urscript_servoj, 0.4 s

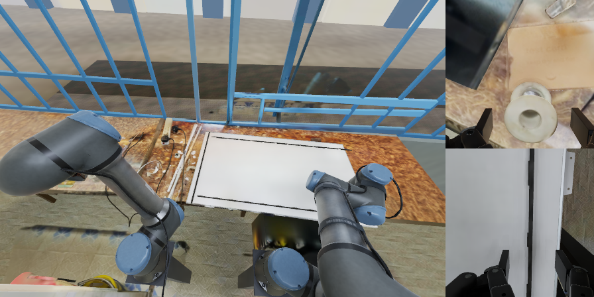R joints -115 -77 -133 -59 88 67, 254 -531 126, 0 -3 -100, -100 5 0, 49. L joints -27 -113 -107 -50 90 33, 368 708 49, 0 0 -100, 50 -86 0, 79. Camera -80 -30 899, 64 3 -77, 8 -100 3
servoj([-2.0101, -1.3435, -2.3272, -1.0295, 1.5440, 1.1729]) # right
rq_move(112) # right
servoj([-0.4637, -1.9704, -1.8682, -0.8710, 1.5768, 0.5708]) # left
rq_move(24) # left

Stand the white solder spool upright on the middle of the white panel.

rq_move(111) # right
servoj([-0.4618, -1.9791, -1.8757, -0.8562, 1.5766, 0.5725]) # left
rq_move(22) # left
